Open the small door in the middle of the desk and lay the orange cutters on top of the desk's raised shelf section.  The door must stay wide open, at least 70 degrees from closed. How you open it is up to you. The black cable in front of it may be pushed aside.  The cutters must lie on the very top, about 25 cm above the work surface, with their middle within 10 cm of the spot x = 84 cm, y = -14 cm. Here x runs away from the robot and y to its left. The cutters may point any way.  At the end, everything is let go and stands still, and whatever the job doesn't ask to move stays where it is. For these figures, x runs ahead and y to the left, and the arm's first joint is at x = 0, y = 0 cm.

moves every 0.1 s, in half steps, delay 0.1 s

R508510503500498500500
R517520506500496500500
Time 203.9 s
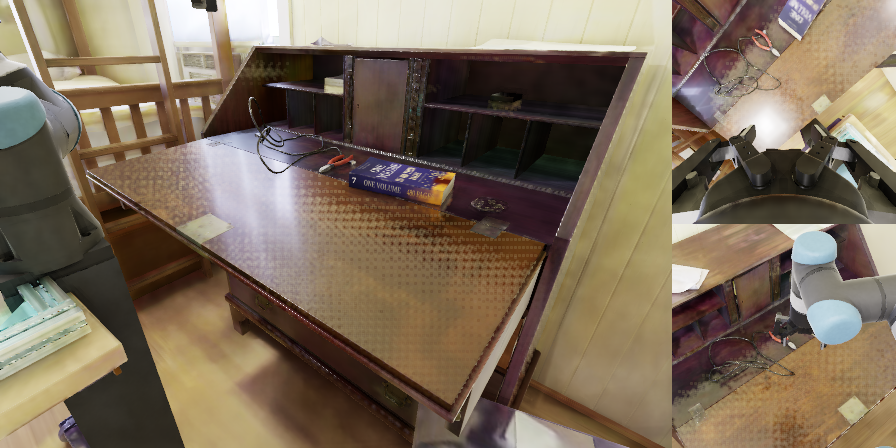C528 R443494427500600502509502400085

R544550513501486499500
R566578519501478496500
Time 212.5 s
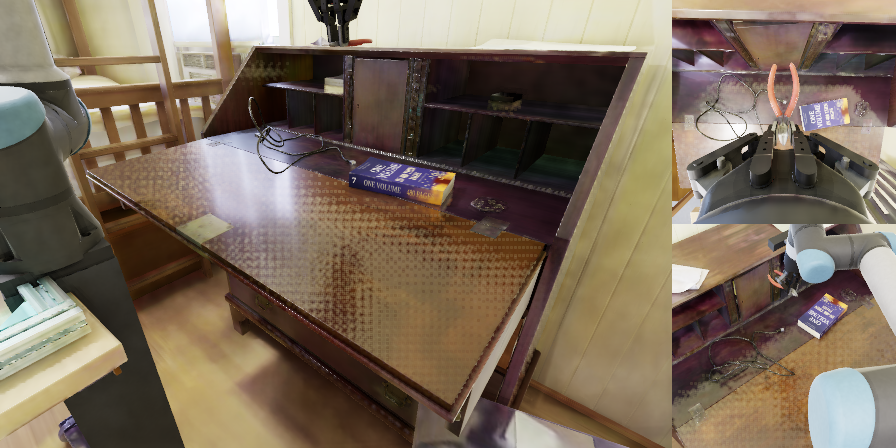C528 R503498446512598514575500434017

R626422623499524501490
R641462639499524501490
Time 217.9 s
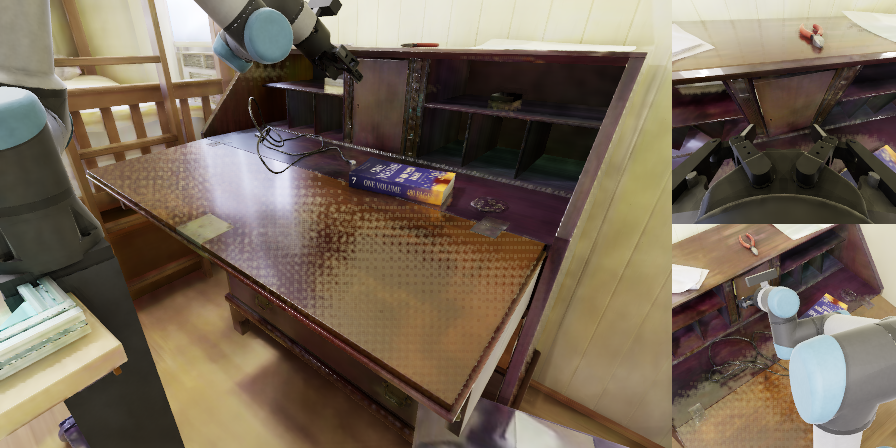C528 R508527477562562547560500420085

R487556504507500493500
R491534503
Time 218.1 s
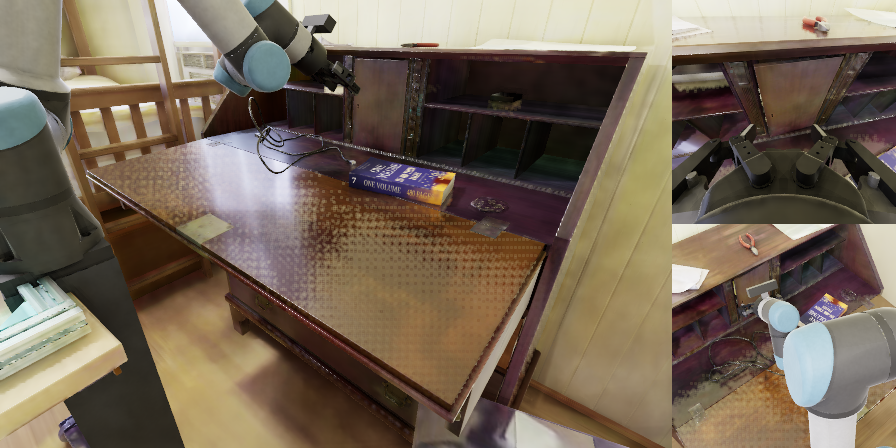C528 R507533478565558549560500420085

R493522501
R494516500
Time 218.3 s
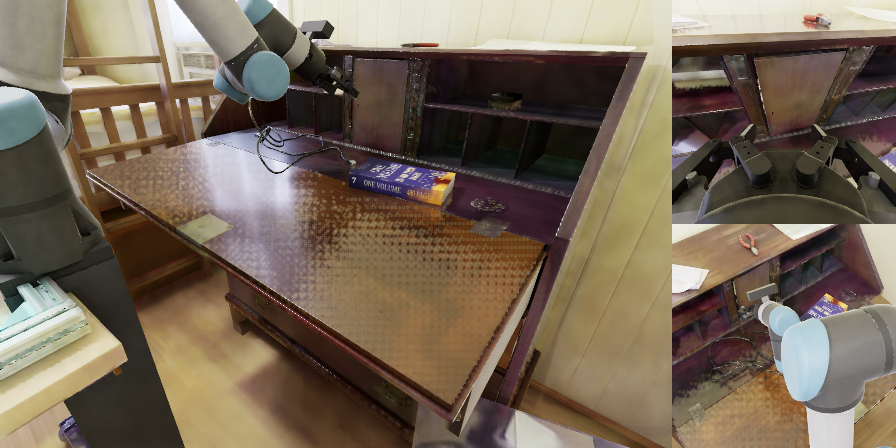C528 R507534478565557550560500420085

R494514500
R497512500
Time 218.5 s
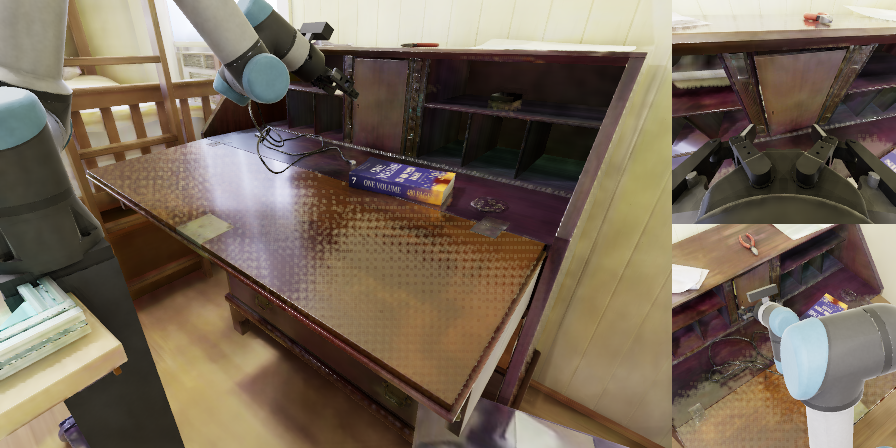C528 R507535478566557550560500420085

R497508500
R499504501
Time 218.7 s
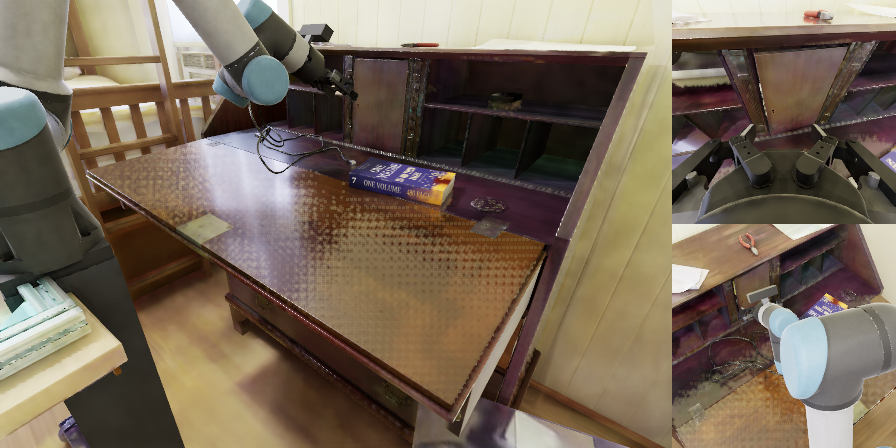C528 R506535478565557550560500420085

R500502500
hold
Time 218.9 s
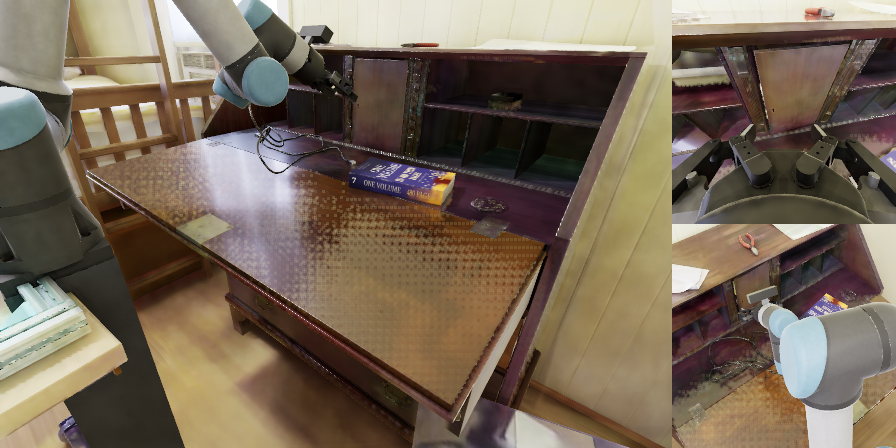C528 R506536478565557550560500420085

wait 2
R510500507
R520504514500498500500
R539510532500496500500
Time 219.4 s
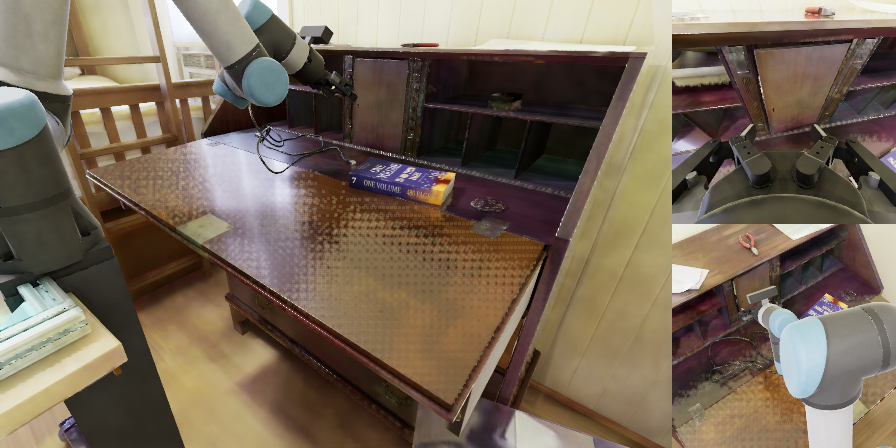C528 R507536478565557550561501420085

R558514547500494500500
R562514554499494499500
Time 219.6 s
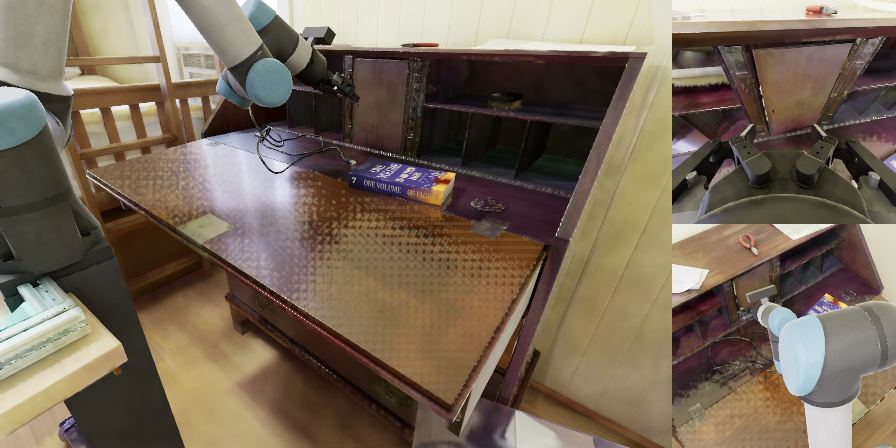C528 R509537480565557550561501421085

R562512554
R550508549
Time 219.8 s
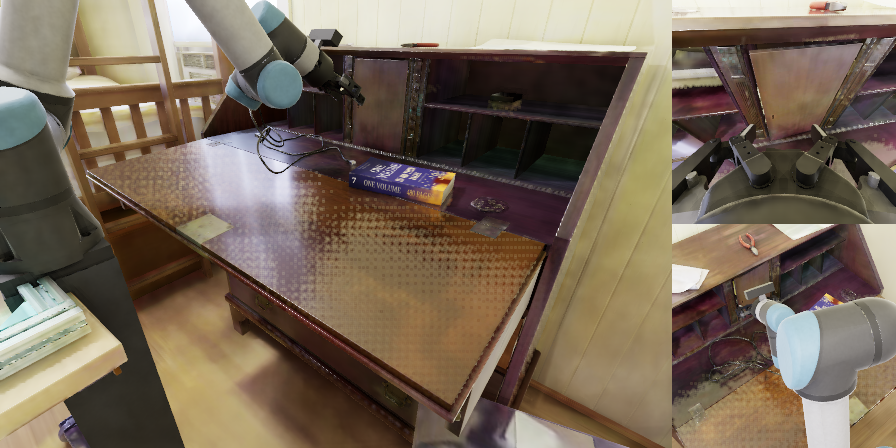C528 R512538483564557551562501421085

R545504543
R538502524
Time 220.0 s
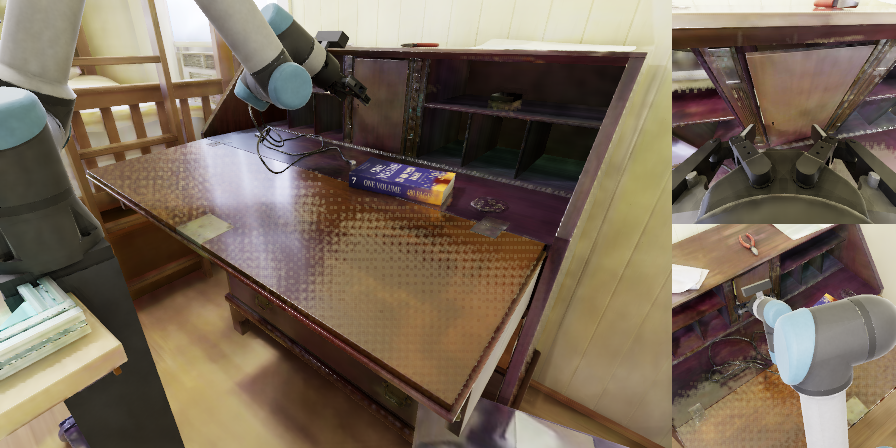C528 R516539487564557551563500422085

R534500509
R530498496
